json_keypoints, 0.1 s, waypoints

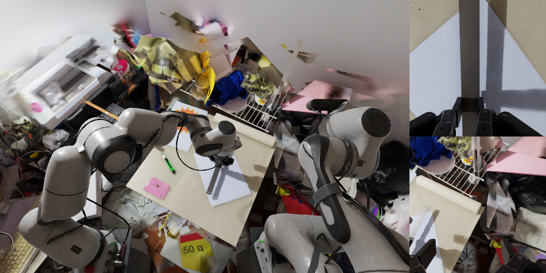R 348 -451 406, 49 -2 -87, -2 -100 1, 88. L 382 -152 47, 1 0 -100, -35 -93 0, 25. Camera -112 -42 1116, 53 -3 -85, -2 -100 2
{"right": {"points": [289.4, -448.8, 510.8, 349.8, -396.6, 406.1, 347.2, -505.0, 406.6]}, "left": {"points": [380.7, -151.9, 166.6, 374.2, -173.1, 46.5, 390.3, -130.7, 46.7]}}

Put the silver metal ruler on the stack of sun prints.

{"left": {"points": [376.8, -150.8, 176.3, 372.9, -157.6, 56.1, 380.1, -139.0, 56.5]}}
